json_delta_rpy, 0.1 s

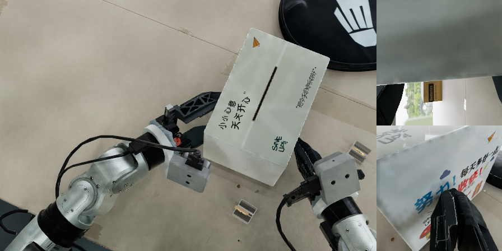R 341 -75 112, 66 71 -25, 73 -68 1, 0. L 340 60 107, 82 -52 -24, -28 0 -96, 82. Camera 86 -7 927, 26 11 -96, 38 -92 0

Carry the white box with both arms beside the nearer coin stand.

{"right": {"position": {"x": 0.3, "y": -0.5, "z": -4.3}, "rotation": {"roll": -0.1, "pitch": 0.2, "yaw": -0.3}}, "left": {"position": {"x": 0.2, "y": 1.0, "z": -3.9}, "rotation": {"roll": 0.0, "pitch": 0.2, "yaw": 0.3}}}
